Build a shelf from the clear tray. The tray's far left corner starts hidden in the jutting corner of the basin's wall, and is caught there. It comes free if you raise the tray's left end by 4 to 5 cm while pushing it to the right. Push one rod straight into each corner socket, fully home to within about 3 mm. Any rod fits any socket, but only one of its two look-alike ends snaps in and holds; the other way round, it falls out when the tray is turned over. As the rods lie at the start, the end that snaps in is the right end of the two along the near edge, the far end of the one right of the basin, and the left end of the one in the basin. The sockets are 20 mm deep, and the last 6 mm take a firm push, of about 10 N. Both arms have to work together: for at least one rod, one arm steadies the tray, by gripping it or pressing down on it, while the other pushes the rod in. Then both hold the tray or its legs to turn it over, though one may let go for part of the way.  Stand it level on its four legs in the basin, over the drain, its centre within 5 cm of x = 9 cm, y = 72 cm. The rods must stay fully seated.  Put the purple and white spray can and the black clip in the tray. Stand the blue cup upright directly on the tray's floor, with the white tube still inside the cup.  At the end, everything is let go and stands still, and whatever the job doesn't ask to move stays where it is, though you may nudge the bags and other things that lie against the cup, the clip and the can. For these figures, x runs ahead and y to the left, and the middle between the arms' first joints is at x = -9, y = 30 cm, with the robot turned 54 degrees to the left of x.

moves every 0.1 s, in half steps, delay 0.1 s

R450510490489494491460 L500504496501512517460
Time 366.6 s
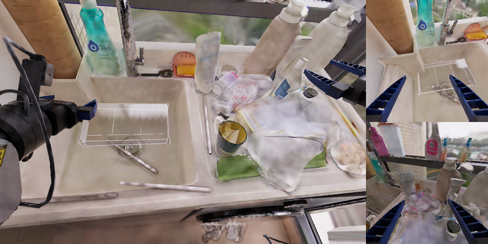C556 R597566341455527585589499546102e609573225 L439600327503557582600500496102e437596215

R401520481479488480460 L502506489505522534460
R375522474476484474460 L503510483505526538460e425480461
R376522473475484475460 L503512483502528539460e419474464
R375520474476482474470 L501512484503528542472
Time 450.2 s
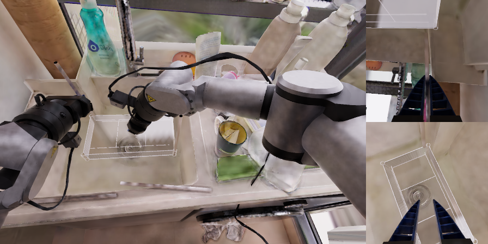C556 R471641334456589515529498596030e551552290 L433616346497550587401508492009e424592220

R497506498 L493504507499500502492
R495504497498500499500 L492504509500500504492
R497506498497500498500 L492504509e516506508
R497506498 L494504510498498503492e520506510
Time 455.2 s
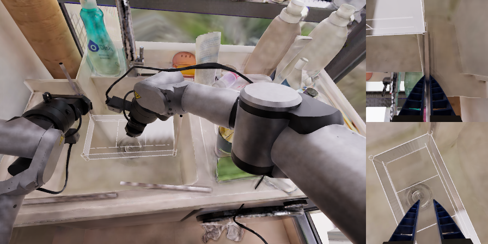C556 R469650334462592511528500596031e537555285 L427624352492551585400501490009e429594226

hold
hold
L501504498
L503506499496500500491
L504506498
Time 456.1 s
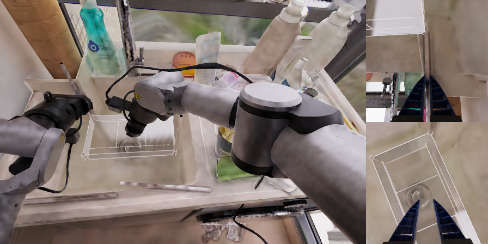C556 R469650334462592511528500596031e537555285 L427624352492552585400501490009e429594227

L509506496
L509508496
L500500500500500500491
L500500500
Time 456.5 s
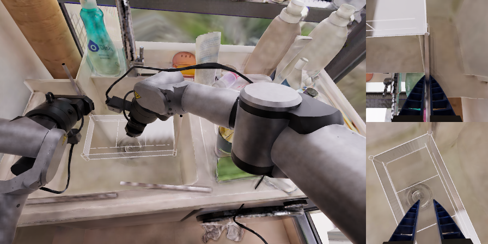C556 R469650334462592511528500596031e537555285 L428625352492552585400501490009e430594227

hold
hold
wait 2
R500502500 L500504500
R500504500 L498510499499500497492
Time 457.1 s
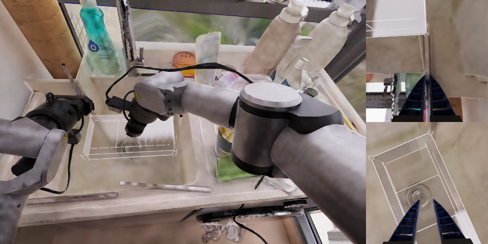C556 R469650334462592511528500596031e537555285 L428625352492552585400501490009e430594226

R500502500 L499514497
L499514497
L500518496497500501492
L500520493
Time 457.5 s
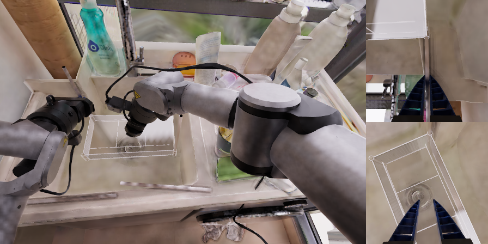C556 R469650334462592511528501596031e537555285 L428627352492552585401502490009e430594226

L500518493
L500520493494500499491
L499526490493500500491
L500528488493500500491
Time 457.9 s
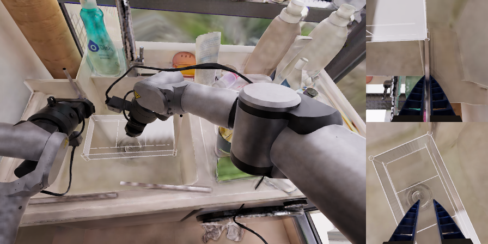C556 R469650334462592511528501596031e537555285 L428628352493553585400502490009e430594226

L498530487493500500492
L498530487493500500491
L498532487491500499492
L498536485491498499492
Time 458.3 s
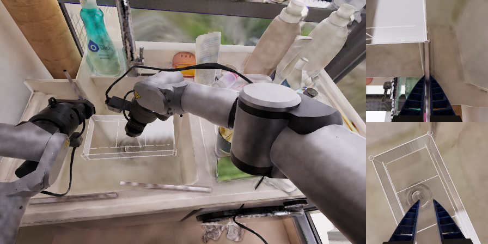C556 R469650334462592511528501596031e537555285 L428629352493553585400502491009e430594226

L497540482489498498492
R500500500 L500500500500500500492
hold
L499504497
L499504497
R503452495500500500490 L499504497498500499522
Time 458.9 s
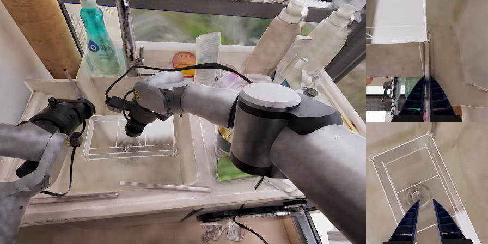C556 R469650334462592511528501596031e540553286 L428629352493553585400502490009e430594225

R506402490500498500490 L499504497498500499522
R519386477504492500494 L501470468498500499516
R529396452506490499500 L505434439
R538406434504488498500 L505430416498498492500
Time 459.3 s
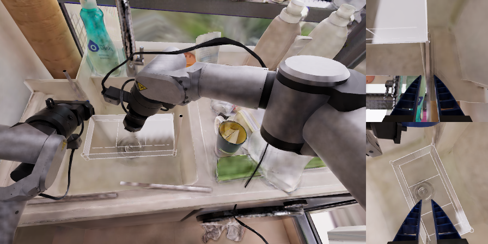C556 R472633328463592509527501596021e551546292 L429626347493554584400502490029e429594222

R539408433506488499500 L503446403493498484500
R521422421504484500500e558466505 L501460395492498483500
R500430408502480501500e535478500 L503460396493498481500
R471452398500476504500 L500462397494494475500
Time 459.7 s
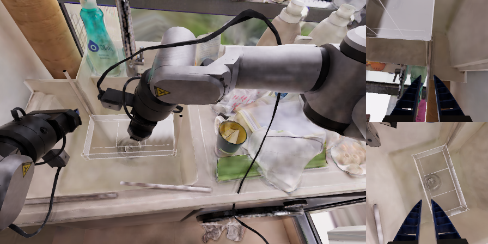C556 R478616309464593506516500599021e564537295 L431614325500559581402516489029e426592205

R454472399501472506500 L494460400496492469500
R454496392500474504500 L487468419500490462500e478460409
R461512389500476504500 L478474437505488458500e483456417
R467522386501478503500e465538492 L477478446507486455500
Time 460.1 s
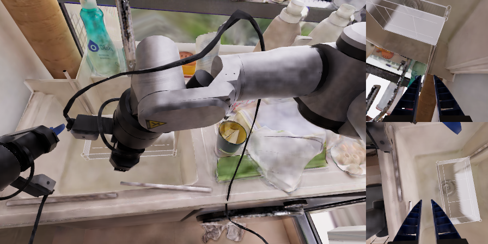C556 R470614288461592499499500600021e561538294 L430606308512556582411543483029e423585188

R468526384501480503500e460546489 L476480448505484454500
R479516428498488503500 L476480448505486454500
R493504477 L476480448505486454500
R498498503 L481492467501490475500
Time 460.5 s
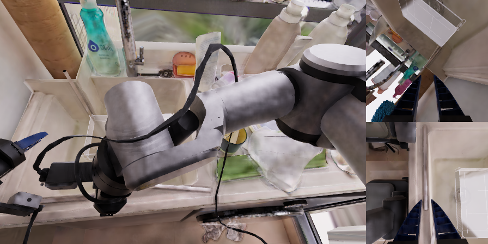C556 R466618273460592495490500599021e555543293 L427601298522546586434572478029e424578175

R498496503 L490502489
R498496503
R498496503 Le492494498
R498496503 Le492494498
